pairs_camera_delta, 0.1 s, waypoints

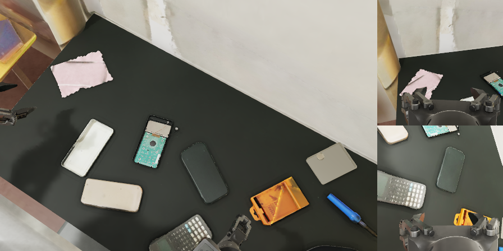R 90 250 942, 7 -9 99, 65 -75 -12, 89. L -414 -72 991, 61 -27 75, 68 66 -31, 89. Camera 1117, 0 -37 -93

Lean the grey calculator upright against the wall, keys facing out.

R: position x=-18 y=+6 z=+17 rotation rx=-5.9 ry=-1.9 rz=-12.9
